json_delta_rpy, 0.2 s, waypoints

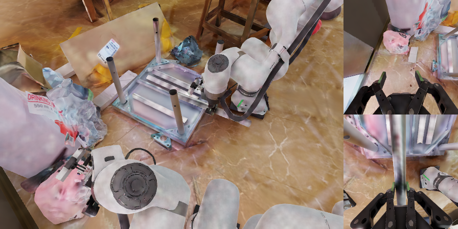R 138 -91 227, -7 -18 -98, -9 -98 19, 32. L 351 441 412, 50 0 -87, 0 -100 0, 85. Camera 100 490 1024, 22 -50 -84, -92 -40 0

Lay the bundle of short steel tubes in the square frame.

{"right": {"position": {"x": 37.1, "y": -23.9, "z": -5.2}, "rotation": {"roll": 2.4, "pitch": -0.9, "yaw": 0.1}, "grip": 0.00}, "left": {"grip": 1.00}}
